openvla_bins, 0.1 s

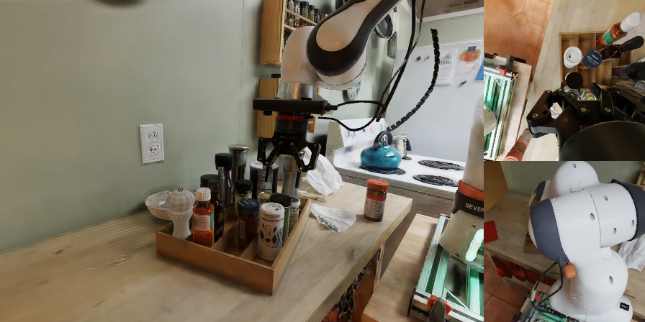R 94 50 557, -15 99 1, -88 -14 45, 69. Camera 327, 3 -97 -24

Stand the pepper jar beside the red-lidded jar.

128 135 129 127 129 129 198
